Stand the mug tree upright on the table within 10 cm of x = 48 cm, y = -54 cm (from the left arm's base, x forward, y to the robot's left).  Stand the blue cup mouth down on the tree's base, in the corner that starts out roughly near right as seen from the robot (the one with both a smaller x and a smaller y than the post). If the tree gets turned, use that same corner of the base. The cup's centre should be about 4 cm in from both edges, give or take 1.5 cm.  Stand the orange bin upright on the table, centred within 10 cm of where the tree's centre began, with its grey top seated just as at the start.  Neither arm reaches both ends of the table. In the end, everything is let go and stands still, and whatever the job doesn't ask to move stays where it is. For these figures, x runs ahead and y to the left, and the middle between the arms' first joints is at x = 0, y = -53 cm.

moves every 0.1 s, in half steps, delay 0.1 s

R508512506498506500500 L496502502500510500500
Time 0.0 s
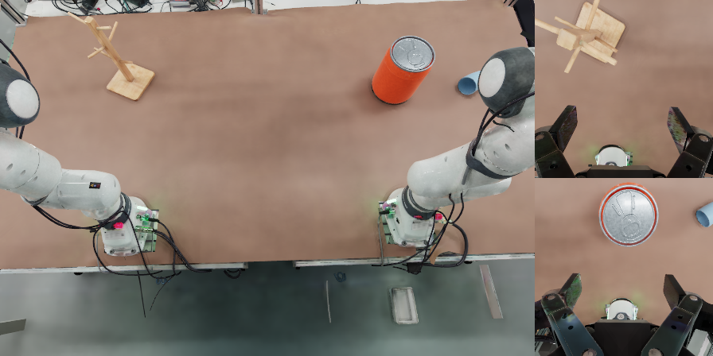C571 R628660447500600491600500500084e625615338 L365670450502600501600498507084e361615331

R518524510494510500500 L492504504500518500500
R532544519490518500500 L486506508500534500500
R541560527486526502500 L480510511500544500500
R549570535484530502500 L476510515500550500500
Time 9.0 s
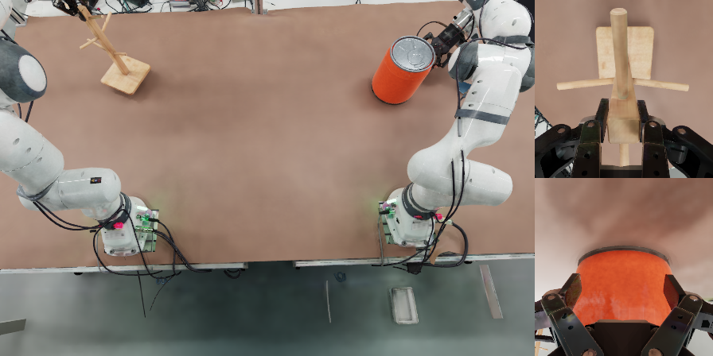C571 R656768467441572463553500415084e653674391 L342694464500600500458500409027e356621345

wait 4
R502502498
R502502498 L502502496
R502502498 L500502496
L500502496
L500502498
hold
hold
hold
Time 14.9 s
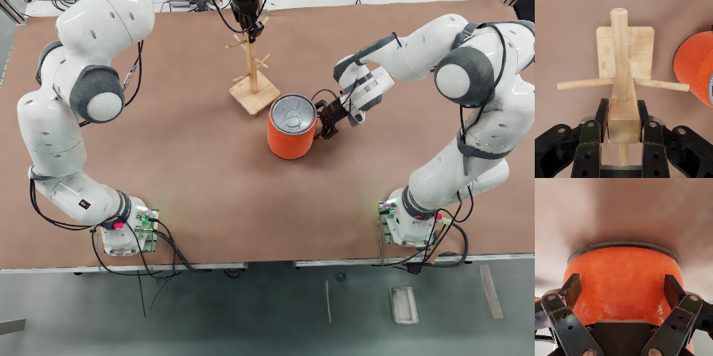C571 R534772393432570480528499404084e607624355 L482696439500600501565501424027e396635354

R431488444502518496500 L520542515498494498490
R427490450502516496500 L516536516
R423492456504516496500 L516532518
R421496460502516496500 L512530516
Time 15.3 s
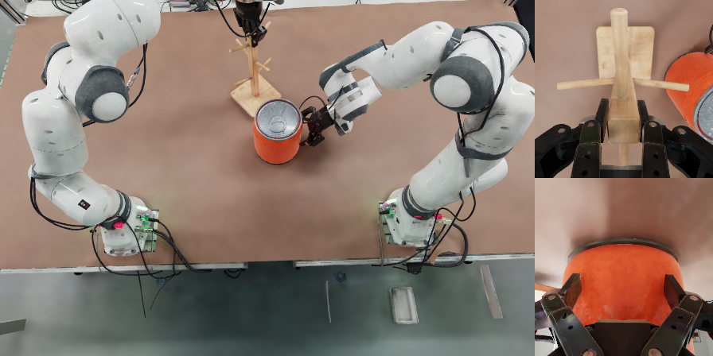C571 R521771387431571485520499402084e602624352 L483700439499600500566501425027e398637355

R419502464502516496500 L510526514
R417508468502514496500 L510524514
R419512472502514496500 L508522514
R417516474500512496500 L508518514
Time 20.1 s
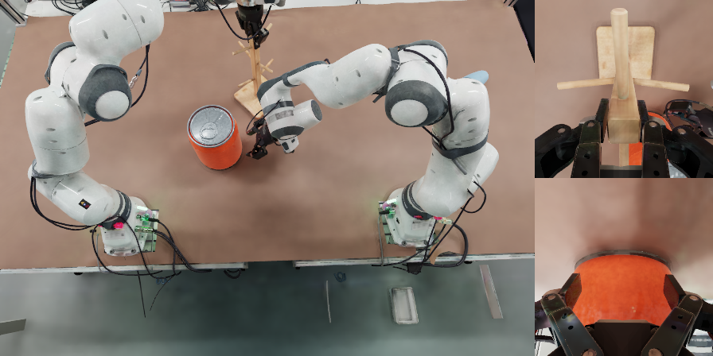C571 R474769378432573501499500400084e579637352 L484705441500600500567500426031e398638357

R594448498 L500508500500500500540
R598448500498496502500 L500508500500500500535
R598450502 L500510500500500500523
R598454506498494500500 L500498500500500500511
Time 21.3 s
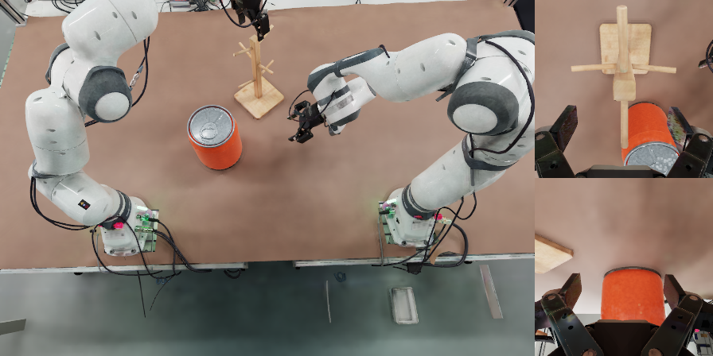C571 R515757388433575498504501400084e604618338 L483690438500600500567500425083e399638356

R589466526496492494500 L508476440494530506500
R589468528496492494500 L504488424492536508500
R587468528498492494500 L498494408492540510500
R587468528498492494500 L493498400492542512500
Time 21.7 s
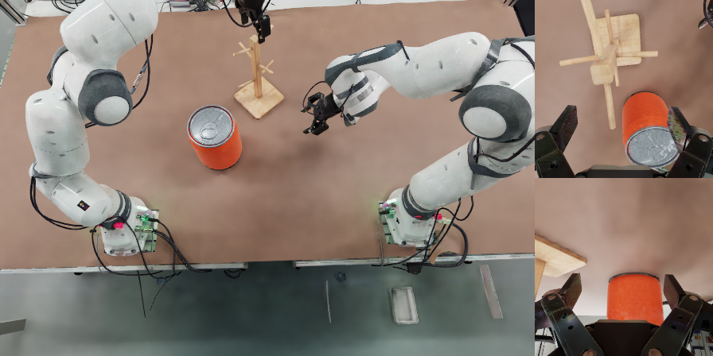C571 R528753394435576496508501400084e609615333 L485686430497600498556500417083e400637353

R589468526498492492500 L487498396494544514500
R589470526498492492500 L485498394494544514500
R589470528498492492500 L483498394496544514500
R589472528498492492500 L483498394496544514500
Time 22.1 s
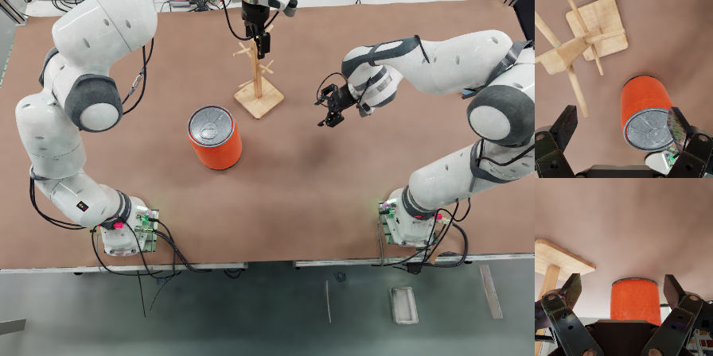C571 R541750399437577494511502401084e613614330 L486685416491600496539500408083e398632348

R591472528496492492500 L481500395498544514500
R591474530496492492500 L481500395498544516500
R593474530496492490500 L483500398498544516500
R593476532498492490500 L483500398498544516500
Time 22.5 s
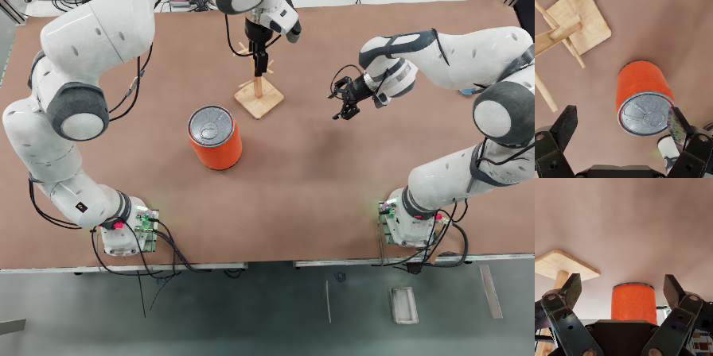C571 R555748404438578492515501401084e617613328 L486685401484599497519500402083e396628341

R591474534498494490500 L485506400498544514500
R589474538498494492500 L482510402500544516500
R589474538498492492500 L480520405502544516500
R591476540498492490500 L480528407502544518500
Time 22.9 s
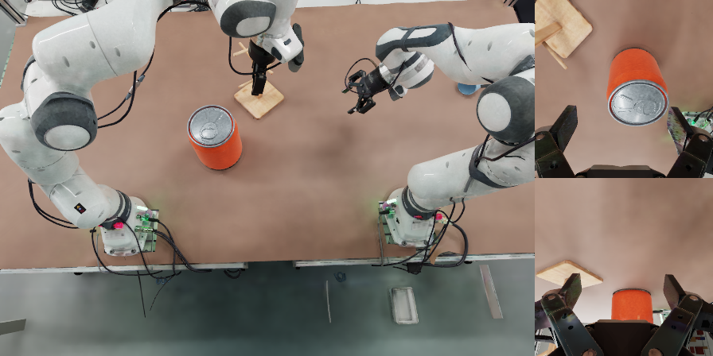C571 R568746409440580490517501402084e619613327 L486686386477597500498500400083e395624335

R595478540500490490500 L478544415502540518500
R595480540500490490500 L478556425504536518500
R597482540500488490500 L480566433504534518500
R599486543498488490500 L483578450504530516500
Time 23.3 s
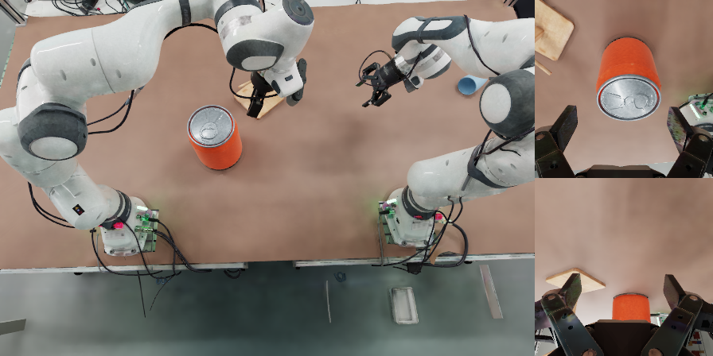C571 R581743414443581490520501402084e622613328 L484692373468594506481500402083e394623330

R599490543498488490500 L485584464504524516500
R599494545498488490500 L485588474504520514500
R601500547498488490500 L488592486504516514500
R603504547496488490500 L492598494504510512500
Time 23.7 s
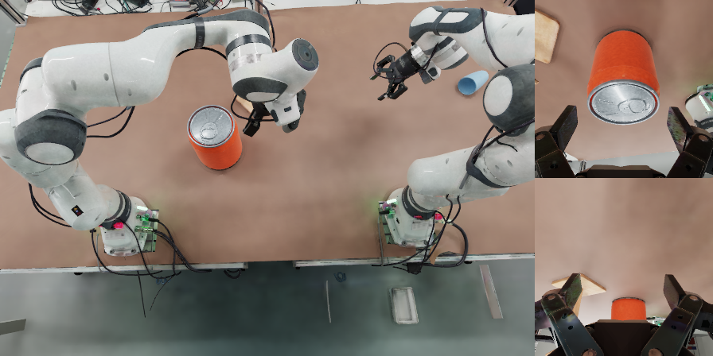C571 R595739418445583489523503403084e624613328 L481704367460591512470500404083e395622329

R605508547496488490500 L498602498504508512500
R607508547496488490500 L500606500504504512500
R609510547494488490500 L502608500504502510500
R609508547494488490500 L504608498504500510500
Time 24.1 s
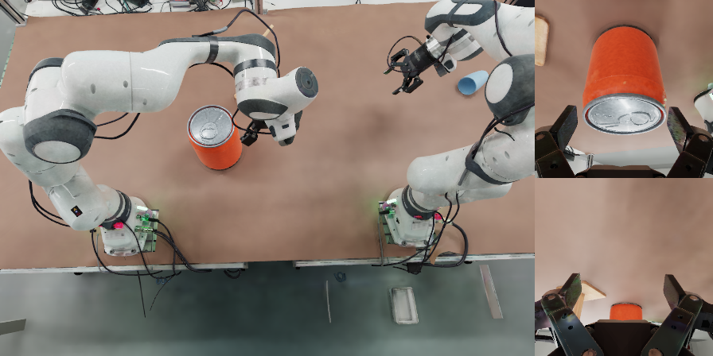C571 R608738423447584489526504403084e626614332 L478718367454587516466500406083e398624330

R611510547494488488500 L504608500504500510500
R611510547496486488500 L504606500504500510500
R611510545496486488500 L504604502504498510500
R613510543494488488500 L504606502504498510500
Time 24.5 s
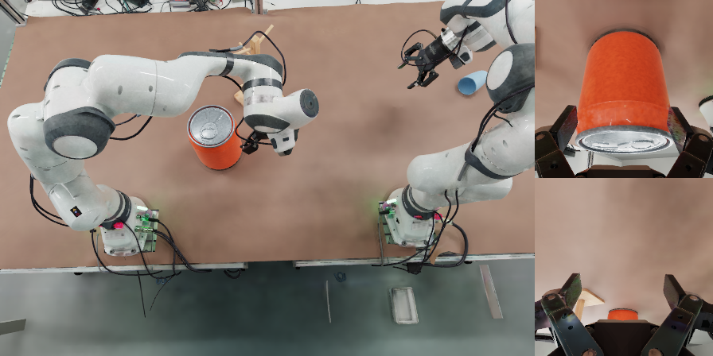C571 R622737428449585488529504404084e629615338 L476733367449584519466500406083e403629334

R615512543494488488500 L502606502504498510500
R615512541494488488500 L502606500504500510500
R617514541494488488500 L502608500504500510500
R617516541494488488500 L504608500504500512500
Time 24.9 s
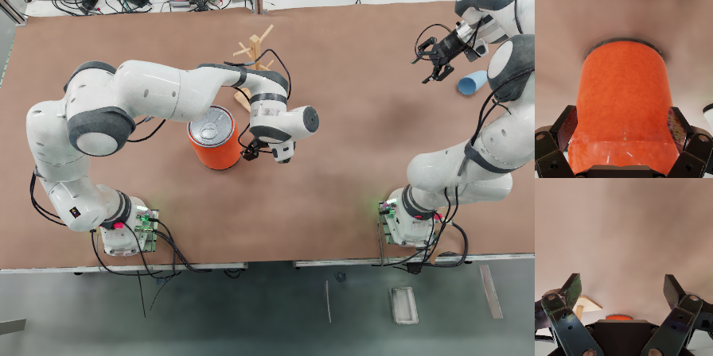C571 R635736433452587487532504406084e632617343 L474747368443580520466500406083e410635337

R617516539494488488500 L504606500504498510500
R619516539494488488500 L510590500504498508500
R621516539494488488500 L514576500502498506500
R621516537492488488500 L518562502502498504500
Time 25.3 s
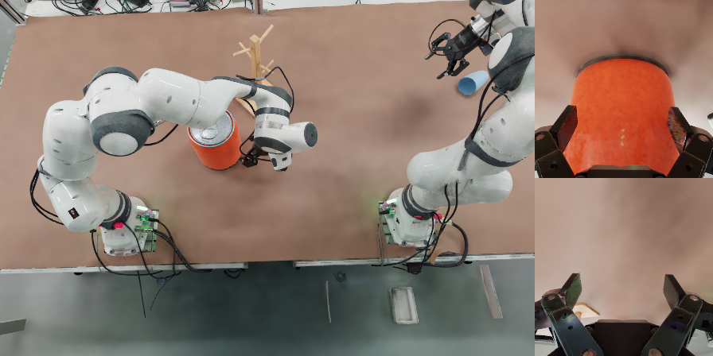C571 R649736437454588487536505407084e636620349 L472761368438575522466500406083e416641340

R621518537492488488500 L520540501
R621520537492488488500 L520524501
R621520537494488488500 L520514499
R623522535494488488500 L518508498
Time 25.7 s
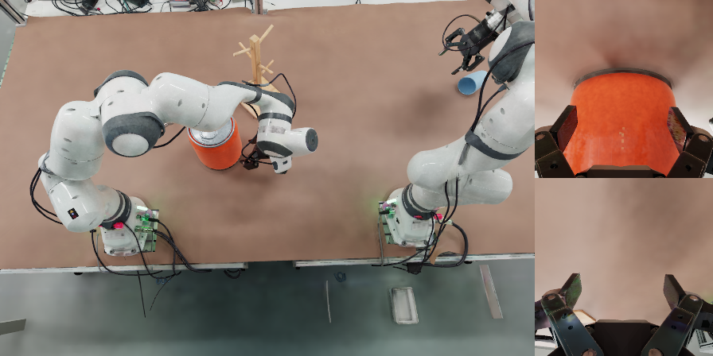C571 R663736442457589486539505408084e640624356 L472766368436574523466499406083e419645341

R623522533492488488500 L518508498
R623522531492488488500 L514510498
R623522531492488488500 L510510498
R625522533492488488500 L504508498
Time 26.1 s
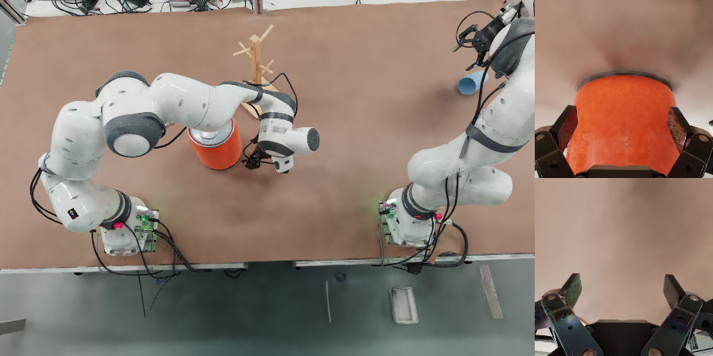C571 R677737446459590486542505410084e645629362 L474766368437575523466500406083e419646341

R623524531492488488500 L502504498
R625524531492488488500
R625526529492490486500 L498496498
R625526529492490486500 L498494498
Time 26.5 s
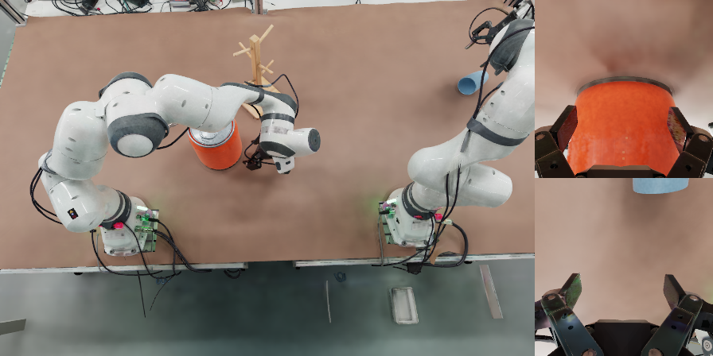C571 R691737450462591486546505411084e651635368 L474768368437575522467500406083e420647341

R625526529494490488500 L496494498
R625526529494488488500 L496494498
R627528527492490488500 L496494500
R623542525492490486500 L496494500
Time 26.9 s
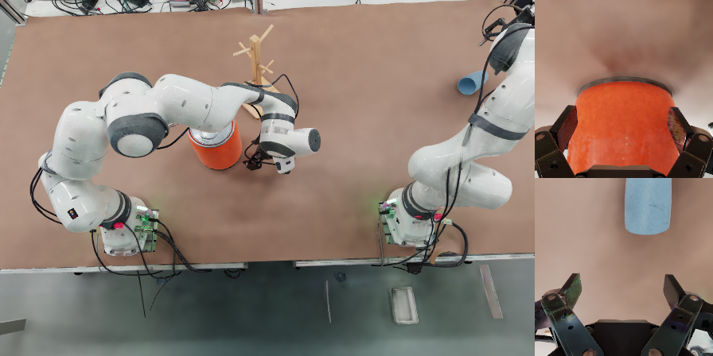C571 R705738453464592486549506413084e657644373 L474768368437575522467500406083e420647341

R619558523492490486500 L496496500
R606566521492490486500 L496496500
R582582512492490488500 L496496502
R560588506492492488500 L498496502
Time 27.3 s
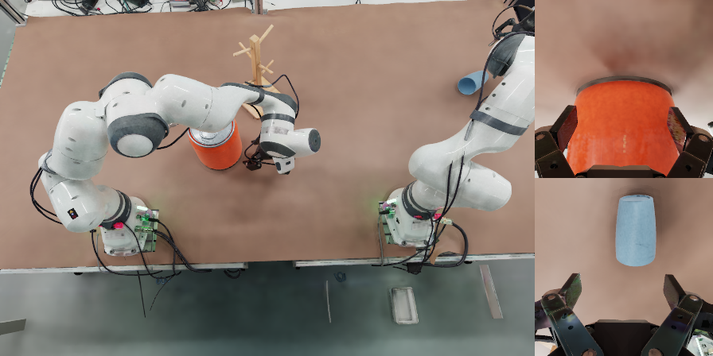C571 R718743457467593486552505415084e665656377 L474768368437574522467500406083e420647341

R542584499492494490500 L498496502
R534574499494494490500 L498496502
R534562499496496488500
R532552499496496488500
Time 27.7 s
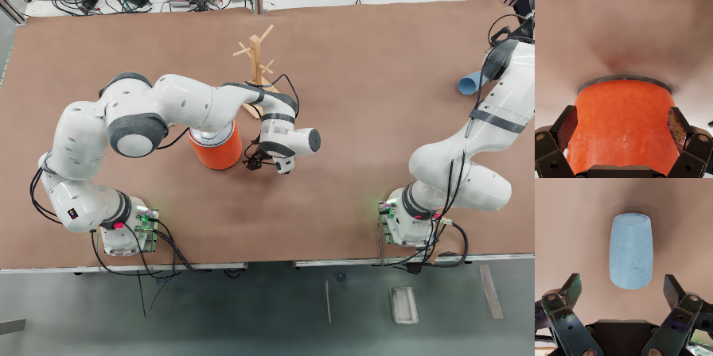C571 R721753457467593484554504416084e667663379 L474768368437574522467500406083e420647341

R528546497496496488500
R522544493494498490500
R520544491494498490500
R518544490494498490500 L498502498
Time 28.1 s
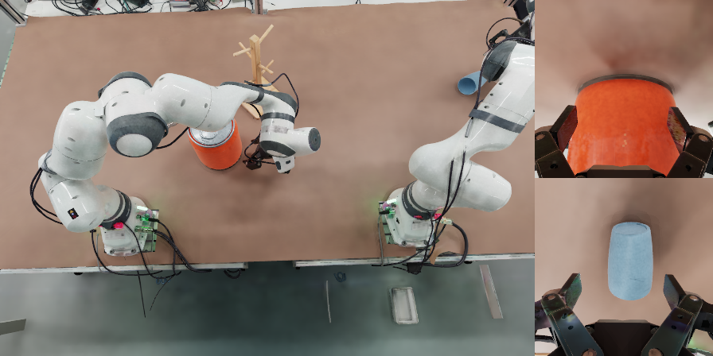C571 R722756457468594484554504416084e668664380 L474767368437574522467500406083e420647341

R516544492494496490500 L498502498
R516542492494496490500 L496502498
R516536494494496490500
R518530494494496490500
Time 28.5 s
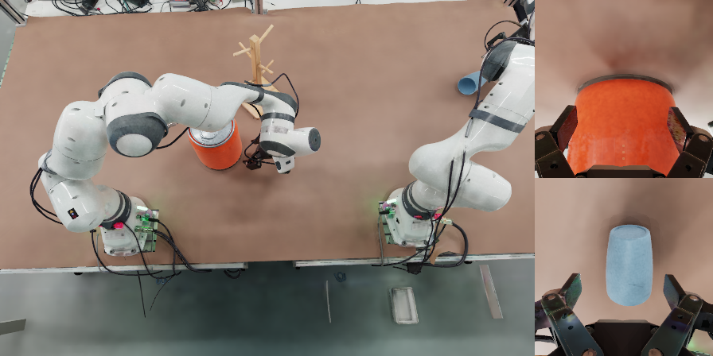C571 R722759457468594485554504416084e668665380 L474767368437574522467500406083e420647341

R518526494494498490500
R518524494494498490500
R518524494494498490500
R518524494494498490500
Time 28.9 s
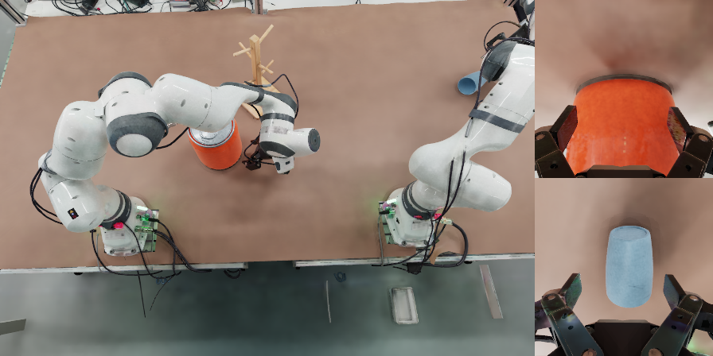C571 R722760457469594484555504416084e668665380 L474767368437574522467500406083e420647341

R514522496494498492500
R508518498496500494500
R504510500
hold
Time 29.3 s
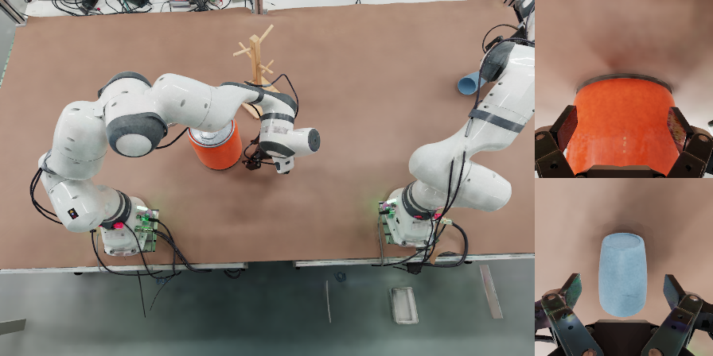C571 R724763456472594482556501417084e668666380 L474767368437574522467500406083e420647341

R502496502
R500494502
R500494502
R500494502
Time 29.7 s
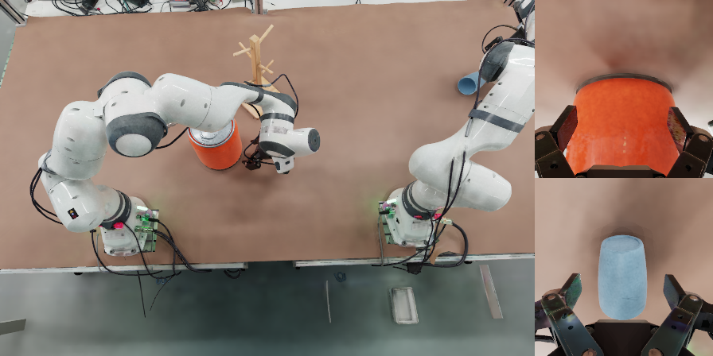C571 R724763456473595482555500417084e668666381 L474767368437574522467500406083e420647341

R500494500
R500496500
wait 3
R494510494 L490506504
R492522492 L476510507
R488536490 L462516513
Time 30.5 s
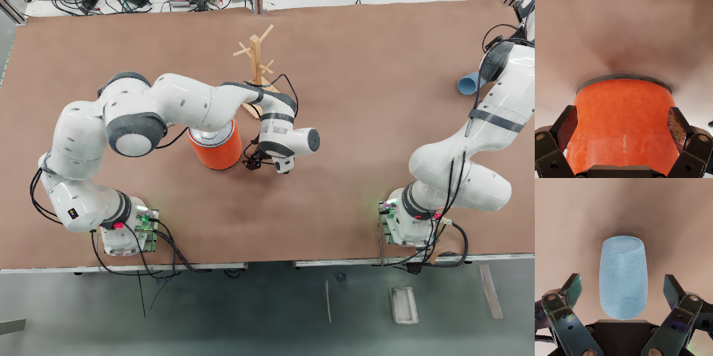C571 R724763457473595482555500417084e668666381 L473768368437575522467500406083e419647341

R484548490 L450518519
R482554488 L447512521
R482556488 L449506521
R482556488 L452498519502504500500
